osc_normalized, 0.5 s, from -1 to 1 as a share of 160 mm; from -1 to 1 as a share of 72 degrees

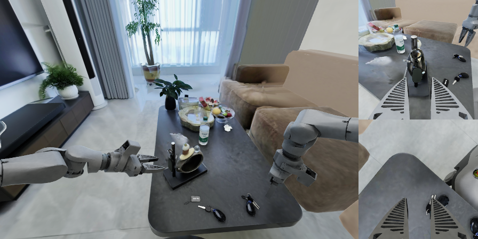R 417 -419 100, -1 -2 -100, -68 73 0, 58. L 510 108 199, 41 -70 -58, -86 -51 0, 58. Base. Camera 45 23 753, 84 -3 -55, -3 -100 0

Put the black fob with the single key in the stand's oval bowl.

[-0.147, 0.612, 0.046, -0.001, 0.015, -0.010, 0.02, -0.239, 0.274, 0.043, 0.007, 0.041, 0.003, 0.02, 0.000, 0.000, 0.000]
